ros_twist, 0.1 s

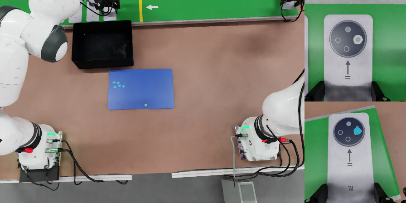R 692 -810 101, 33 -5 -94, -17 -99 0, 74. L 713 206 55, 13 1 -99, 3 -100 0, 73. Camera -158 -8 1029, 31 -1 -95, -4 -100 0

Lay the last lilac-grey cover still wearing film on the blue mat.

right_twist: {linear: {x: -0.006, y: 0.006, z: 0.001}, angular: {x: 0.00, y: 0.00, z: 0.03}}
right_gripper: {position: 0.060}
left_twist: {linear: {x: 0.000, y: 0.000, z: 0.000}, angular: {x: 0.00, y: 0.00, z: 0.00}}
left_gripper: {position: 0.063}
